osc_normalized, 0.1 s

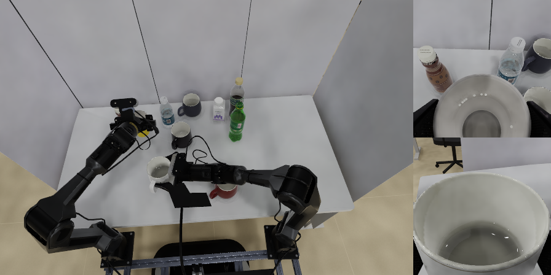R 191 121 171, 20 93 -31, 98 -21 1, 90. L 352 194 267, 77 3 -64, 3 -100 -1, 73. Camera -184 -35 975, 54 -1 -84, -4 -100 -1

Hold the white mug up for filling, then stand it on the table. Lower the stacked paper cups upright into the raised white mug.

[0.000, 0.000, 0.000, 0.000, 0.000, 0.000, -0.20, -0.033, -0.015, 0.033, 0.000, -0.008, -0.049, -0.43]
